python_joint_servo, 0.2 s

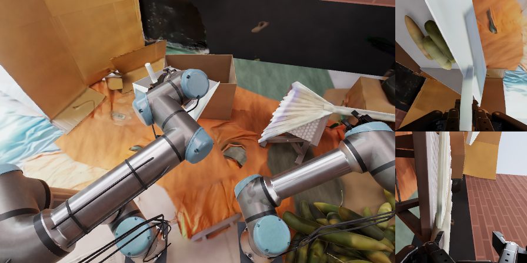R joints 15 -32 62 -15 -21 -107, 521 -683 310, 81 58 10, -10 -2 99, 77. L joints 39 -109 108 -88 -40 -101, 485 162 588, 59 49 -64, -72 68 -14, 20. Camera -105 2 1239, 51 1 -86, -1 -100 -2
right.servo_j([0.261, -0.550, 1.079, -0.260, -0.371, -1.865])
right.gripper.move(0.077)
left.servo_j([0.678, -1.900, 1.887, -1.543, -0.698, -1.769])
left.gripper.move(0.020)

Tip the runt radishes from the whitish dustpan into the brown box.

right.gripper.move(0.076)
left.servo_j([0.674, -1.890, 1.869, -1.509, -0.692, -1.817])
left.gripper.move(0.000)
